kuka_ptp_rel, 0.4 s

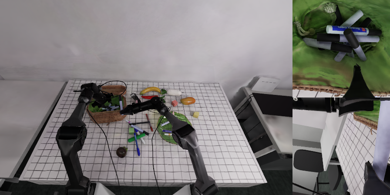R joints 27 139 -118 77 67 -26, 397 141 166, -15 94 -31, 31 -25 -91, 15. L joints 2 116 -107 -13 71 -26, 470 251 148, 23 -21 -95, 44 -85 29, 42. Camera -65 10 894, 63 -2 -78, 1 -100 3

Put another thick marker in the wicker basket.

R: GRIP(0.0)
L: PTP_REL {A1 -1.63, A2 -6.09, A3 4.05, A4 -6.56, A5 -0.64, A6 9.65}
L: GRIP(53.3)
